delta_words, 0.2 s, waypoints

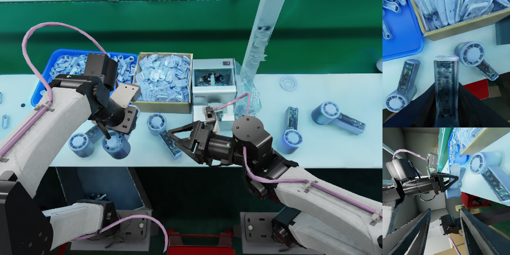R -45 527 197, -93 22 29, 21 98 -8, 51. L -190 598 267, 10 98 16, 95 -5 -30, 29. Camera 704, -2 92 39, 100 2 0

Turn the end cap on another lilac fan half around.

R near 1 tipleft 1 close 1 L right 18 up 29 near 16 tipaway 5 cw 43 tipright 7 close 29
